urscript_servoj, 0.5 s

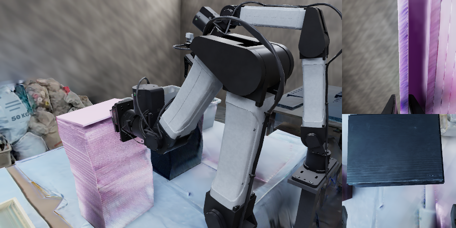R joints 9 99 102 -59 6 9, 436 -178 456, 57 -2 -82, -3 -100 0, 98. L joints -3 84 28 53 4 87, 419 196 400, 99 -13 -6, -7 -4 -100, 12. Camera -188 589 655, 66 -67 -34, -71 -70 0
servoj([0.1645, 1.7330, 1.7885, -1.0304, 0.1090, 0.1546]) # right
rq_move(0) # right
servoj([-0.0465, 1.4676, 0.4861, 0.9184, 0.0776, 1.5214]) # left
rq_move(224) # left

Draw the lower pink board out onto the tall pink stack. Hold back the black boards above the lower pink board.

servoj([-0.0386, 1.3373, 0.6500, 0.4084, 0.0969, 1.5124]) # left
rq_move(208) # left
